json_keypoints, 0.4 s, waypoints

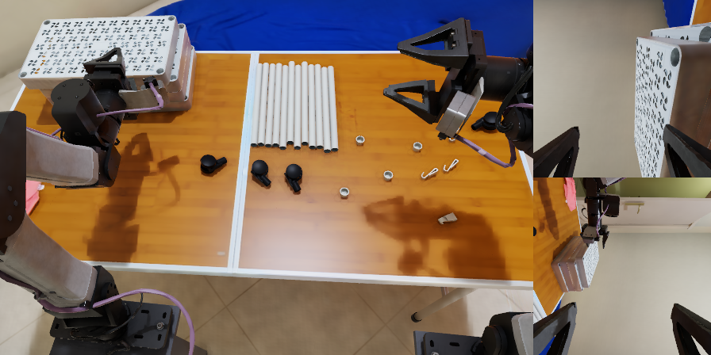R 323 -121 322, 7 100 0, -1 0 100, 77. L 437 362 192, 99 7 -8, -8 0 -100, 66. Camera -73 2 704, 49 9 -87, 10 -99 -5
{"right": {"points": [314.8, -240.5, 322.6, 323.1, -120.8, 274.0, 322.4, -120.6, 370.9]}, "left": {"points": [317.3, 352.7, 201.5, 433.4, 361.7, 149.6, 439.9, 361.6, 235.4]}}

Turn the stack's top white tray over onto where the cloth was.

{"right": {"points": [314.8, -240.5, 322.6, 323.1, -120.8, 274.7, 322.4, -120.6, 370.2]}, "left": {"points": [332.2, 349.8, 135.4, 448.5, 360.3, 83.9, 454.4, 360.8, 170.3]}}
